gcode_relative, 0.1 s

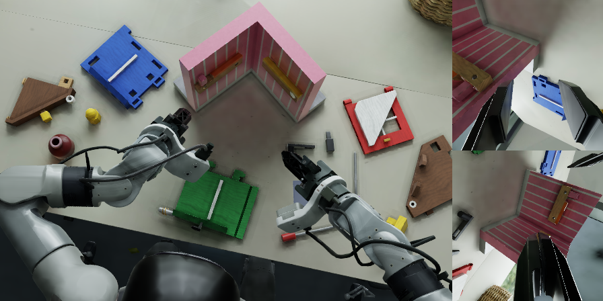R 291 -94 151, 57 66 -49, 8 55 83, 0. L 322 106 107, 62 -8 -78, -63 54 -56, 45. Camera 77 -32 936, 25 5 -97, 20 -98 0

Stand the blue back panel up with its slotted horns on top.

T1 G91 G1 X-6.6 Y-0.8 Z1.5 A0.5 B3.6 C1.3 S0.0
T2 G91 G1 X-1.4 Y10.1 Z-3.0 A3.0 B2.3 C1.4 S44.3
